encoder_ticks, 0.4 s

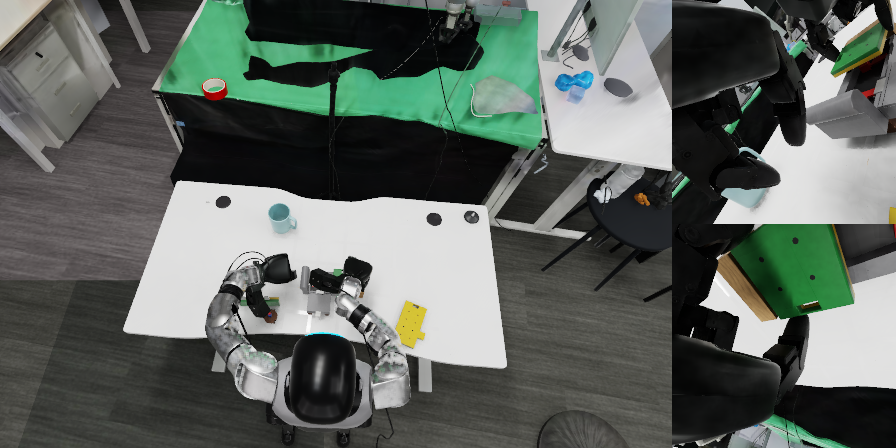R joints -44 -8 53 27 -38 66 7, 359 -48 74, 1 10 -99, 100 -3 1, 75, tips -14 40 132, -14 128 131, -48 45 63. L joints -49 48 -56 39 80 -37 42, 358 168 103, 51 12 -85, -4 99 11, 27, tips 5 -72 131, 6 -103 130, -40 -46 63. Camera -133 -16 1255, 51 1 -86, 5 -100 2
1543,1952,2654,2355,1617,2802,2129,75,-14,40,132,-14,128,131,-48,45,63,1487,2596,1409,2497,2954,1628,2531,27,5,-72,131,6,-103,130,-40,-46,63

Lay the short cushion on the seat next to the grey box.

1561,1966,2632,2394,1628,2767,2090,32,-14,40,132,-14,128,131,-48,45,63,1487,2596,1409,2497,2954,1628,2531,24,5,-71,131,6,-103,130,-40,-46,63
